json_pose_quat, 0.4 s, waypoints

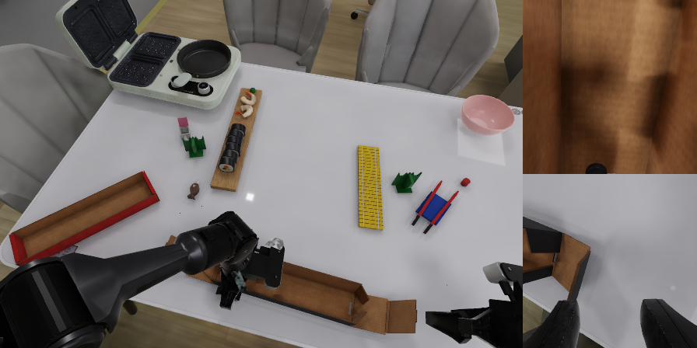R 274 -291 94, 18 53 -83, 26 -84 -48, 39. L 288 86 13, 0 0 -100, -100 3 0, 70. Camera 105 -3 695, 54 12 -83, 22 -97 0
{"right": {"position": [0.274, -0.291, 0.094], "rotation": [0.267, -0.950, -0.102, -0.123], "gripper": 0.039}, "left": {"position": [0.288, 0.086, 0.013], "rotation": [0.002, 0.698, -0.716, 0.000], "gripper": 0.070}}

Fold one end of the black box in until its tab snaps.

{"right": {"position": [0.271, -0.308, 0.052], "rotation": [0.337, -0.937, 0.047, -0.077], "gripper": 0.040}, "left": {"gripper": 0.069}}
